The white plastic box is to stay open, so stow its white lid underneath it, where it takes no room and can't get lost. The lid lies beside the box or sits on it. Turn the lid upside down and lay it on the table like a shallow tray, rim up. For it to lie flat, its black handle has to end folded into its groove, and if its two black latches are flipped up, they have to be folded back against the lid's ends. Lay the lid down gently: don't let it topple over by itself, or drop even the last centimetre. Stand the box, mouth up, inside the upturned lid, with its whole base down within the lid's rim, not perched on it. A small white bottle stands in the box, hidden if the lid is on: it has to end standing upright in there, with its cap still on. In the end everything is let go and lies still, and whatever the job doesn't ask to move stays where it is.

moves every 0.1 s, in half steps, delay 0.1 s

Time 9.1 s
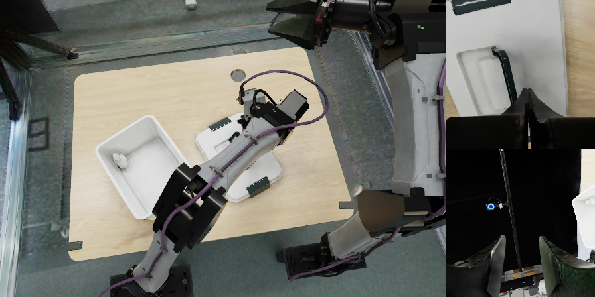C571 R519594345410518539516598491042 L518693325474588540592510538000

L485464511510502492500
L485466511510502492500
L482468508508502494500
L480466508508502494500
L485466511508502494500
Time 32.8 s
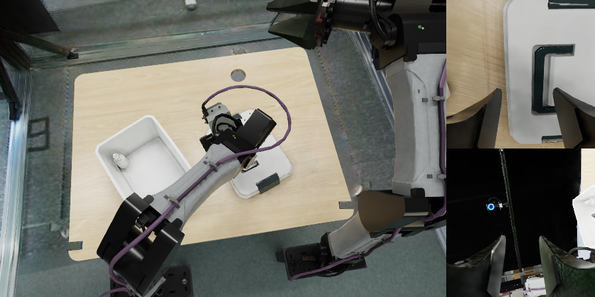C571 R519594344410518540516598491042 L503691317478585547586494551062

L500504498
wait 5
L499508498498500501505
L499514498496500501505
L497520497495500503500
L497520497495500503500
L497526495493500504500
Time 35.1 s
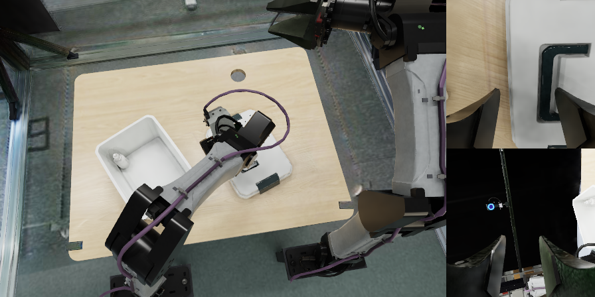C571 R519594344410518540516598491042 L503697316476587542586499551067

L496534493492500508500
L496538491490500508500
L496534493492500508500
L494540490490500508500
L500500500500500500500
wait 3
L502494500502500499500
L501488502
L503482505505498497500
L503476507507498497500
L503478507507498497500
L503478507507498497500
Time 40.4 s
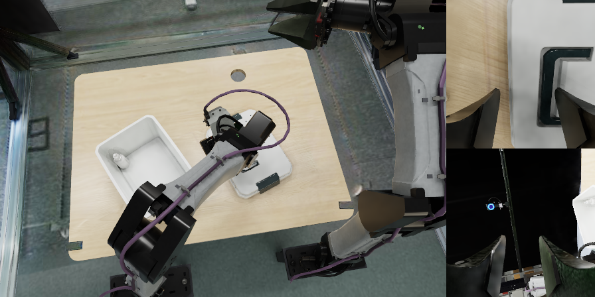C571 R519594344410518540516598491042 L502697316475587543585499552067

L502490500
L502496500
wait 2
L500506498
L501512496496502501500
L501518496493502503500
L499518494493502503500
L499524494493502504500
L499530494491502504500
L497534493490502506500
L497536493490502506500
L496542491488502507500
L494546490488500507500
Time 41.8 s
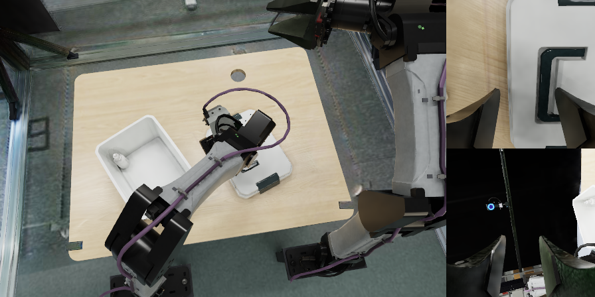C571 R519594344410518540516598491042 L503696317475586544585498552067

L494548488486500509500
L496544491488502507500
L496544491488502507500
L496542491488502507500
L494548488488502509500
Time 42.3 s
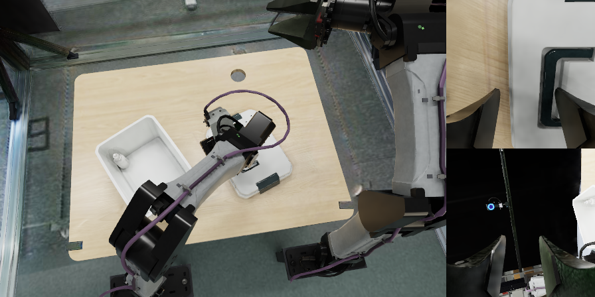C571 R519594344410518540516598491042 L502698316474587542585501552067

L494548490488502509500
L500500500500500500500
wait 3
L500496500
L501490502502500499500
L501484502503500497500
L503478503503502495500
L504480501
L502488499
L503496497
hold
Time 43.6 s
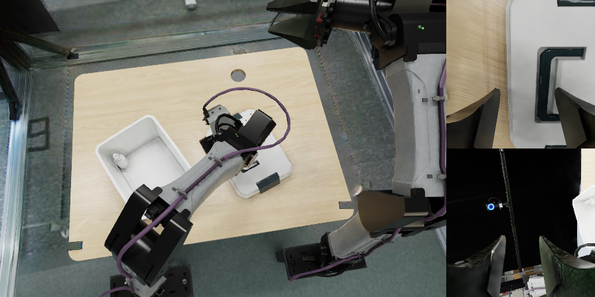C571 R519594344410518540516598491042 L503695317476586544585497552067

L503502497
hold
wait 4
L501506496
L499512496497502503500
L497518495495500503500
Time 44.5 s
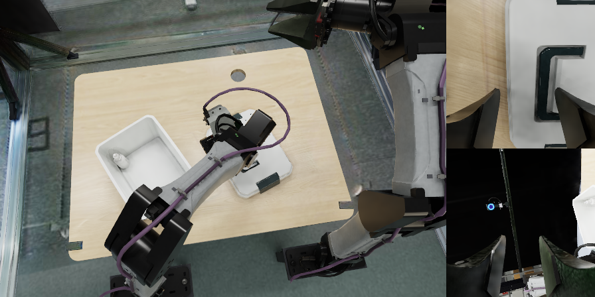C571 R519594344410518540516598491042 L503695317476587544585497552067

L495518497495500505500
L495524497495500505500
L495530495492500506500
L494536492492500508500
L494536492492500508500
L494542492490500508500
L492546492490500510500
L490548491488500509500
L492544492490500510500
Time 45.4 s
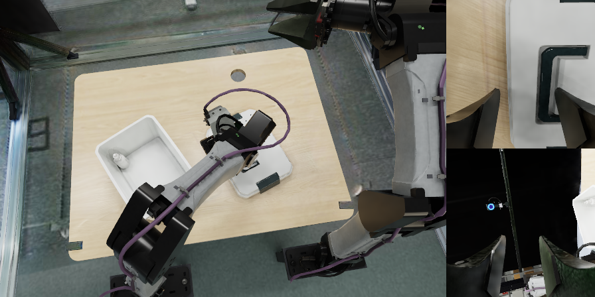C571 R519594344410518540516598491042 L503697316475587543586499552067

L492544492490500510500
L492544490490500510500
L490546490490500510500
L490544490490500510500
L492538492490500508500
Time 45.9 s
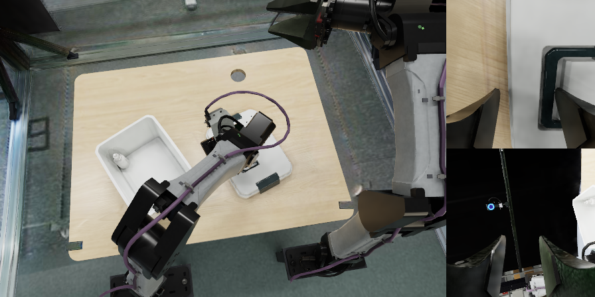C571 R519594344410518540516598491042 L502700316474588540586502552067

L492536492492500508500
L500500500500500500500
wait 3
L498502500500500500460
L500502500500500500460
L498502500500500502460
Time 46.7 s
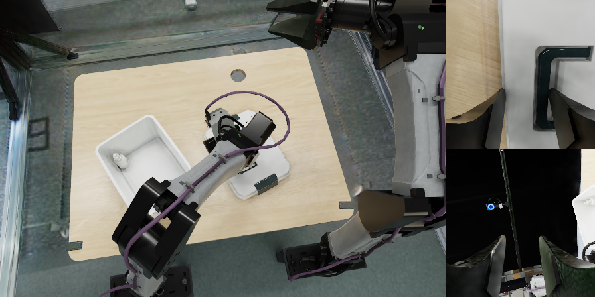C571 R519594344410518540516598491042 L503700316474588540586501552051

L498502500500500502460
L498502500500500502460
L498502500500500502460
L498472500
L498442500
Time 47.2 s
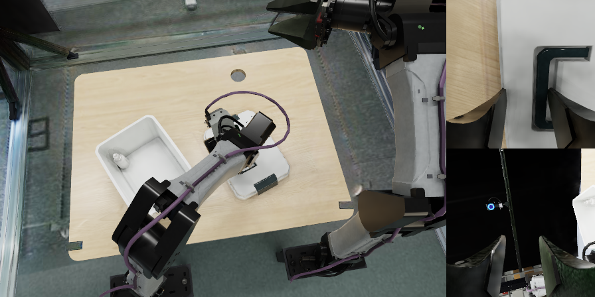C571 R519594344410518540516598491042 L503700316474588540586502552049

L498442500
L504430511507494489490
L506424518511490478490
L510430527516484465490
L514440538521480455490
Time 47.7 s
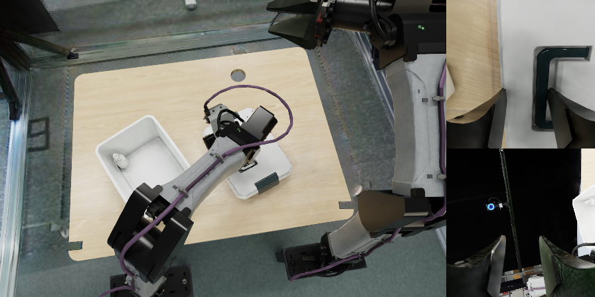C571 R519594344410518540516598491042 L502693315476589539585501552049

L516450545524476450490
L521464544525476446490
L525466545525476444490
L528458549528478441490
L528446556532478440490
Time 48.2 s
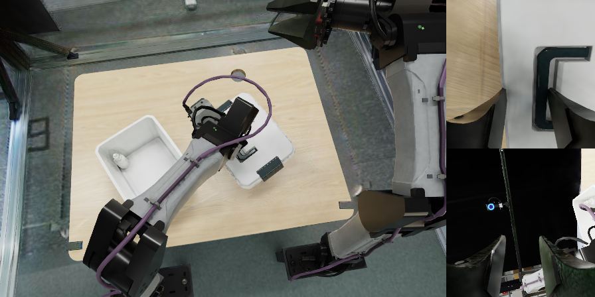C571 R519594344410518540516598491042 L501687319491589544576478561049

L529436560535478438490
L527428560537480437490
L527422560540482435490
L524414557540484435490
L522404556542486436490
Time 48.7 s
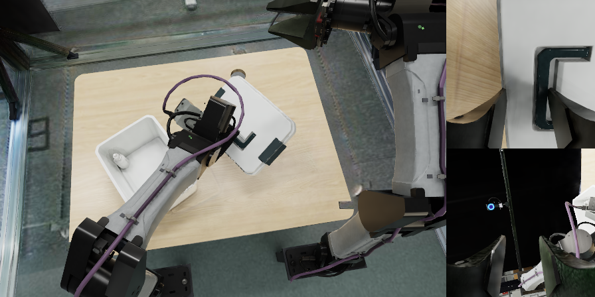C571 R519594344410518540516598491042 L501681324508583555559452565049

L520394554544490434490
L517388549546492435490
R481500492500494500500 L512382544548494435490
R465500484500490500500 L511374540550496436490
R451500474500484500500 L509366533552498436490
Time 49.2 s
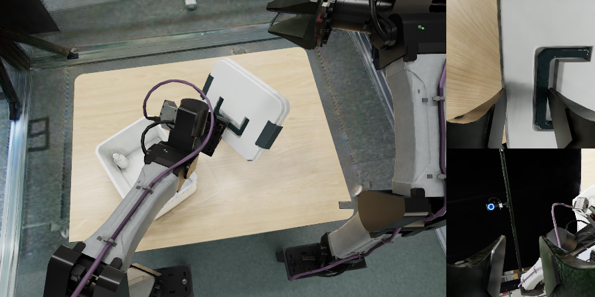C571 R518594344410518539516598491042 L499672329524569568537429560049

R441500470500482500500 L504358526554502436490
R444500469500482500500 L500352516556504437490
R446500469500484500500 L497348505559508440490
R449500470500484500500 L497348495558510444490
R455500471500486500500 L499354487557512449490
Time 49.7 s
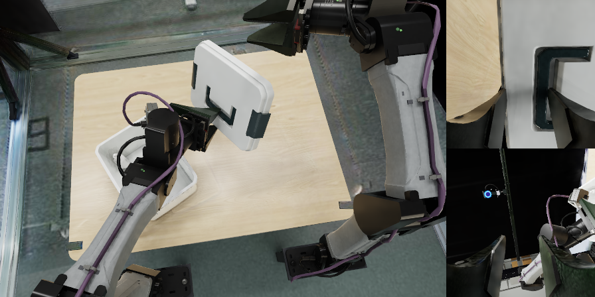C571 R508594338406518529517598493042 L494659329538547580512412546049

R462500477500488500500 L501362486553514457490
R470500481500490500500 L502376482549514464490
R475500484500492500500 L503390480546514470490
R478500487500494500500 L503402478541512475490
R482500488500494500500 L503410480538512478490
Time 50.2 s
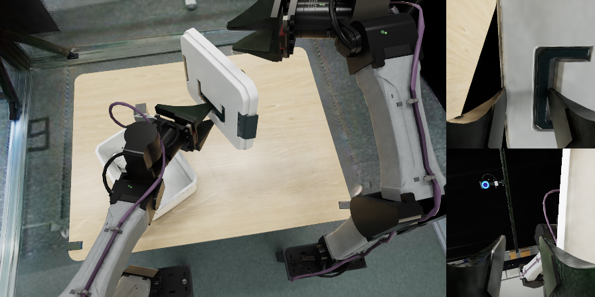C571 R502594334404518523517598494042 L492647326546526585497405531049

R482500488 L502414482536510479490
R484500490500494500500 L500418484535510481490
R484500490 L500422484533508481490
R484500490 L500422482533508483490
R486500491500496500500 L500424482532508485490
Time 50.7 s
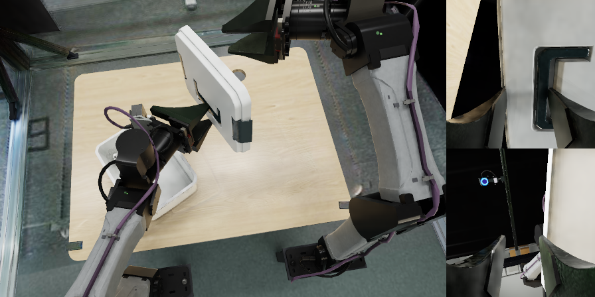C571 R500594333404518521518598494042 L491643324549517585492403524049

R487500493 L501428486530508486490
R491500496 L503434488527506488490
R493500496 L504442491525506489490
R493500496 L504444491523506489490
R493500496 L504444491523506489490
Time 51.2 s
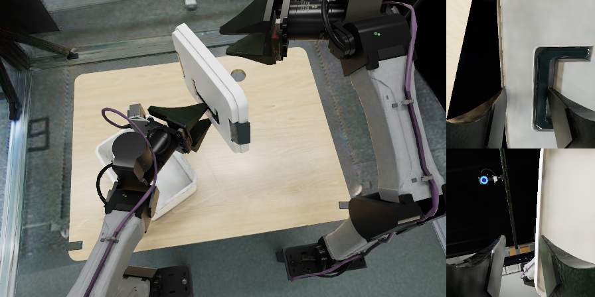C571 R500594332404518520518598495042 L491640324550514585490403521049

R493502496 L504446491523506489490
R496500499 L502448492523504491490
L499454494522502495490
L499460498517502496490
L500472500515500499490
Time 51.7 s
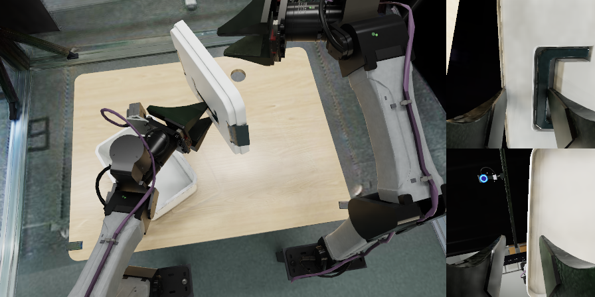C571 R499594331404518519518598495042 L492636322553507585487402516049

L500484502508500500490
L500492502
hold
hold
hold
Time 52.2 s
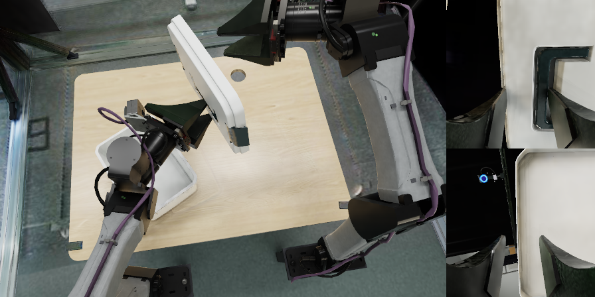C571 R499594331404518519518598495042 L492633322553502585486402511049

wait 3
R487504495
R475508486
R476508486
R476502480
R480490479
R485488478506502501500
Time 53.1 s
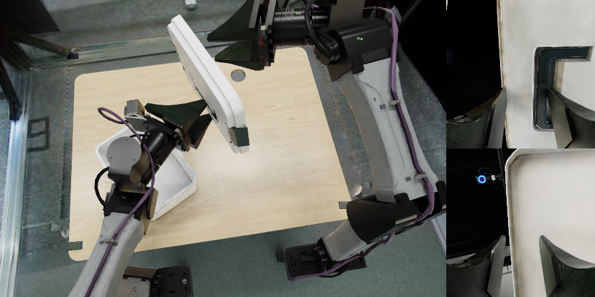C571 R494597331404520518519598492042 L492633322553502585486402511049

R485486476506502501500
R488488481506502501500
R490490481
R488490481
R488490481
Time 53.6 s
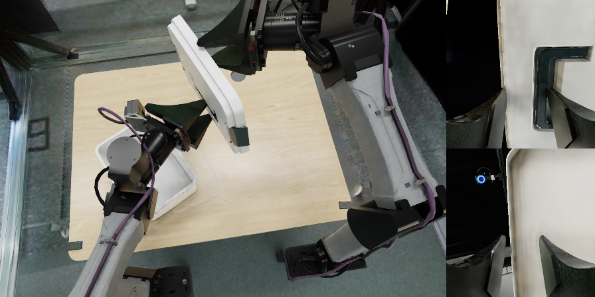C571 R491597329404520518519598493042 L492633322553502585486402512049

R488490479
R492488482
R498486483
R500486484
R500488484
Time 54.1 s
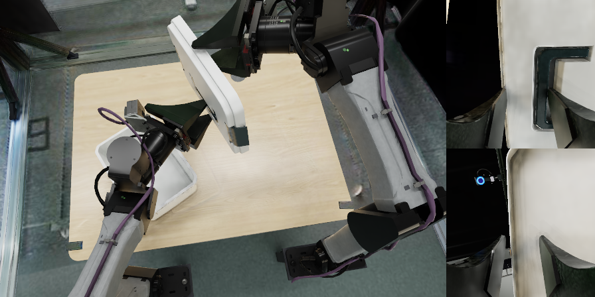C571 R489597328404520520519598492042 L491634322553503585486402512049

R500488484
R500488482
R500488484
R499490485
R499492487
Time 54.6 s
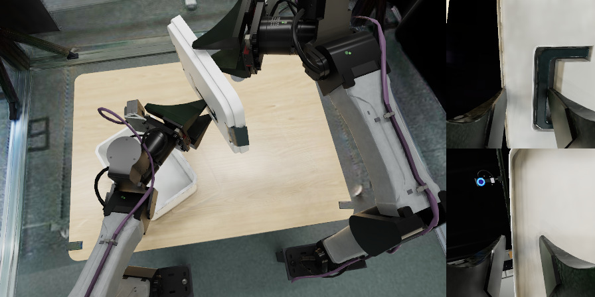C571 R489597327404520521519598494042 L491633322553503585486402512049

R498496491
R498498491
R498500491
R498500491
R498500491
R498500491
R497500493
R497500493
R497500493
R497500493
R497500493
R497500493
R499500494
R499500494
R499500496
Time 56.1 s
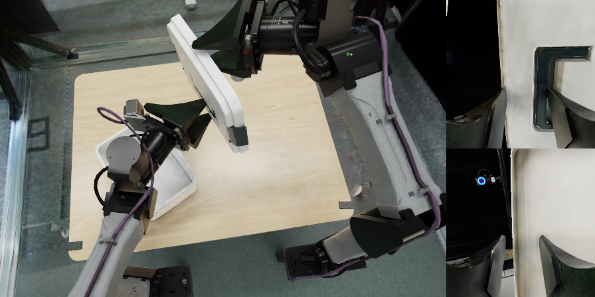C571 R489596327404519521518598495042 L491633322553502585486402511049

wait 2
R498492500
R498482500
R498484500500500500460
R498486501500500500460
R498496510499502498475 L502508499
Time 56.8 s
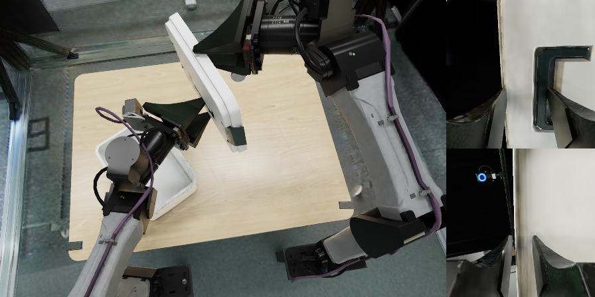C571 R489594325404518519518598496013 L491632323552502585486402511049

R497502512 L505504497
R497502512 L505504497
R497504514497502497500 L505504497
R497506514494504499498 L505506497498502500514
R499506514496504499498 L505508497498502500506
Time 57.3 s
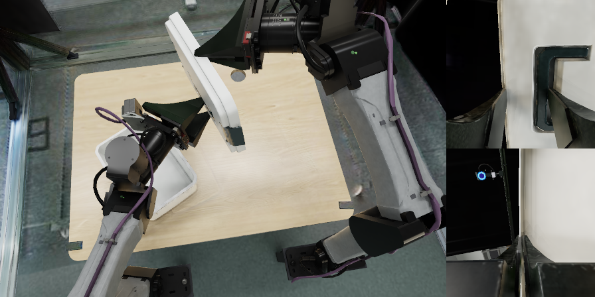C571 R489593325404518519518598497002 L490632323552501586486402510049

R499506512 L505508497498502501505
R499506514 L505504497
R499502512 L505504497
R502500511 L505502497
R502498509 L505500497
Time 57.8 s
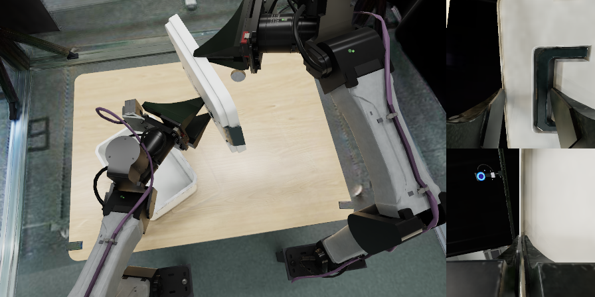C571 R488594325404519518519598495002 L490633323552503586486402511055

R502498509 L492500490
R503498507 L481502485
R501498506 L452508475500498502500
R503498507 L425514468499496506500
R503498507 L425518470496494507500
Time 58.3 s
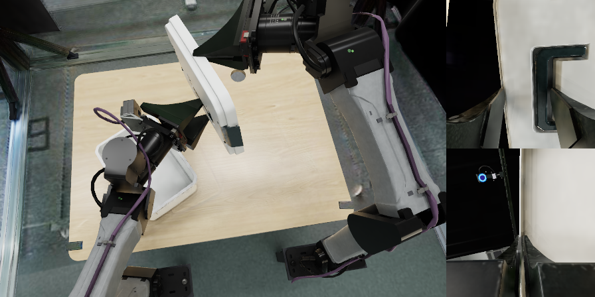C571 R488594325404520518518598493002 L488633321552502585487401510055

R499528512514506491498 L439530488491490512500
R494558515522508483498 L456544502485486519500
R490580518528510478498 L456550514482482523500
R491598514531512472498 L444544520484476527500
R495590511539512472498 L435534524487474530500
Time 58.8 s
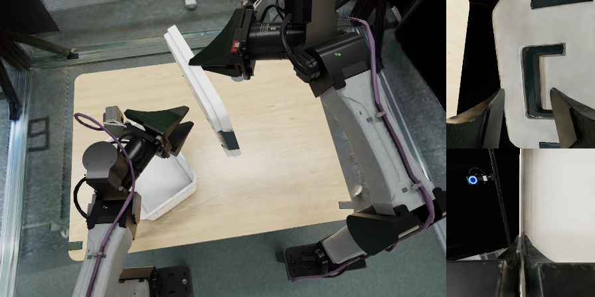C571 R485603326405526519525597494002 L480637320549510587496401514055

R503572507543510473498 L433528525489472530500
R510558500549508472498 L429534523487472532500
R515554497551506473498 L428542520482472533500
R517550496549506474498 L428542518483472531500
R519556496548504472498 L427544514480472532500
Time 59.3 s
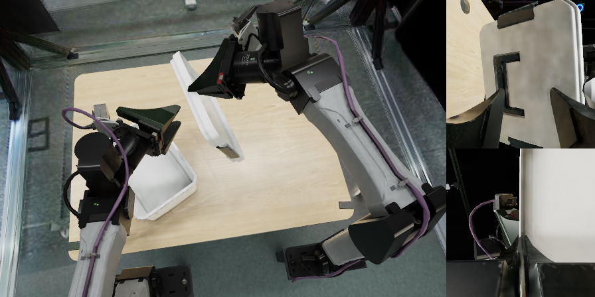C571 R483624326412541525543590505002 L473641323538522590513403518055

R523560499548502470498 L426546510478474534500
R522554501546502472498 L426542508479476530500
R527556500546500470498 L426542501478476532500
R531556499548500468498 L423546495476478533500
R531548499546498472498 L430540494476480531500
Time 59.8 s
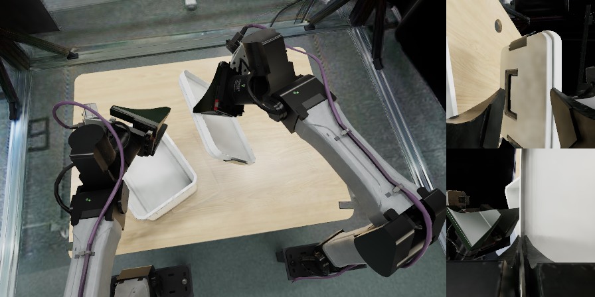C571 R484640323420552530559579518002 L466648324526536590529409529055

R535550498546498470498 L427540489476480533500
R537552500546496468498 L426544483473482535500
R537542500544496471498 L428540481474482531500
R541546499542494469498 L428540475472484533500
R545548500545492465498 L427540471470486534500
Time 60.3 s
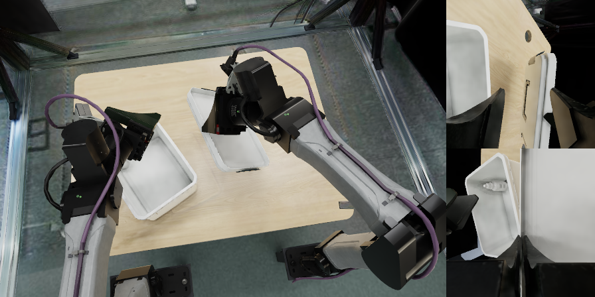C571 R487656319429562534571563531002 L458653322514550586544420540055

R545540502542494469498 L433534470472486531500
R548544499541492466498 L430536463470488532500
R553546500543490465498 L430538457468488534500
R549536503538492468498 L433532460471488528500
R555538500539490466498 L433530452469490530500
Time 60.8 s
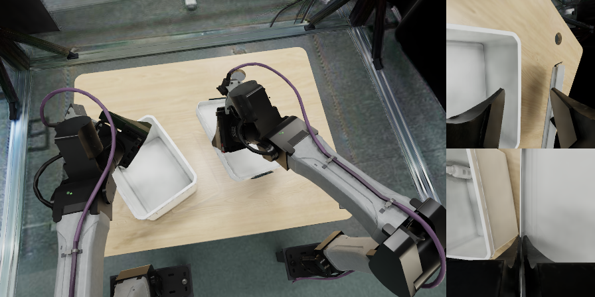C571 R493669314439570537578545544002 L450657317502562578558435550055

R559540501542488462498 L433530445464492531500
R555534500536490467498 L439526451469492528500
R560536499537488463498 L439526443465494529500
R565538503538486460498 L438528432460496530500
R559530503535490465498 L442522441466494525500
